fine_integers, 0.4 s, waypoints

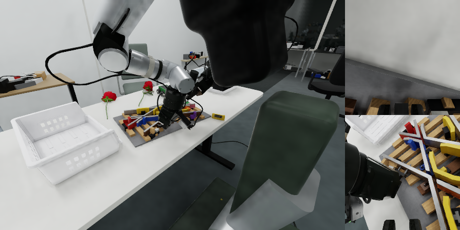R 173 -68 142, 25 79 -56, 73 -53 -42, 16. L 184 73 44, 27 6 -96, -23 97 0, 22. Camera -295 509 447, 62 -62 -48, -70 -71 0
17343,-6811,14191,-21153,-8053,-7520,1643,18417,7318,4390,-3308,28466,461,2205

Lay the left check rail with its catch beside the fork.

17325,-6768,14204,-21157,-8054,-7522,1604,17711,7174,6990,-3305,28449,486,2132
